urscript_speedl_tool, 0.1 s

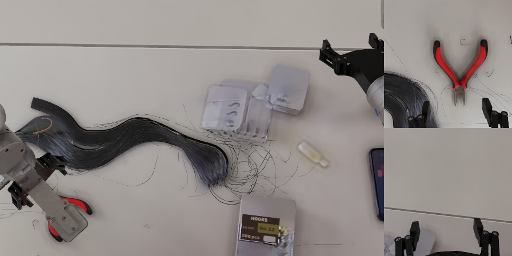R 257 845 392, -15 59 80, 99 2 16, 71. L -255 969 188, 5 100 -5, -70 0 -71, 71. Camera 1036, 0 96 29, 100 0 0

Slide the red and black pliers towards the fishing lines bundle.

speedl(in_tool([0.000, 0.000, 0.000, 0.00, 0.00, 0.00]), a=5) # right
rq_move(0) # right
speedl(in_tool([0.041, 0.022, 0.081, 0.02, -0.01, 0.08]), a=5) # left
rq_move(53) # left
